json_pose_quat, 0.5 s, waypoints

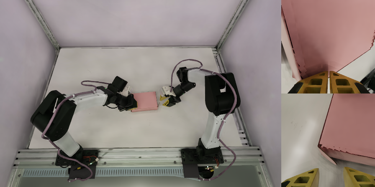R 286 -134 45, -26 70 -66, 95 32 -2, 28. L 253 20 52, 3 -64 -77, 4 -77 64, 0. Camera -112 -3 852, 49 -1 -87, -1 -100 0
{"right": {"position": [0.286, -0.134, 0.045], "rotation": [0.340, -0.534, -0.739, -0.230], "gripper": 0.028}, "left": {"position": [0.253, 0.020, 0.052], "rotation": [0.339, 0.941, 0.023, 0.005], "gripper": 0.000}}

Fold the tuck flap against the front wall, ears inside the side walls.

{"right": {"position": [0.282, -0.126, 0.034], "rotation": [0.346, -0.543, -0.726, -0.240]}, "left": {"rotation": [0.335, 0.942, 0.026, 0.004]}}
